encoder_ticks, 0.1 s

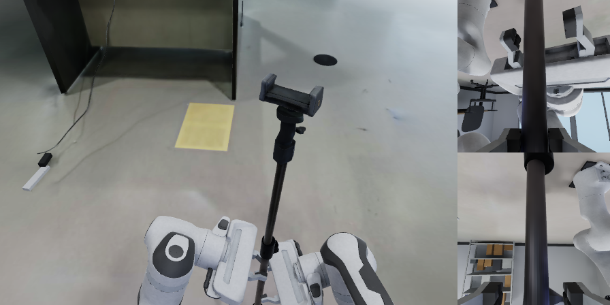R joints 0 -31 -3 -150 71 89 105, 333 -70 442, -13 96 -26, -99 -13 0, 50. L joints -7 -28 -9 -135 -80 94 -28, 330 -66 540, -25 -93 -27, 97 -26 0, 20. Camera -39 24 1276, 73 -2 -69, -3 -100 0
2051,1695,2014,343,2851,3062,3242,50,1964,1727,1941,509,1143,3121,1726,20

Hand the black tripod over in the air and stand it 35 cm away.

2050,1693,2014,341,2853,3062,3243,51,1964,1728,1943,512,1138,3118,1724,13
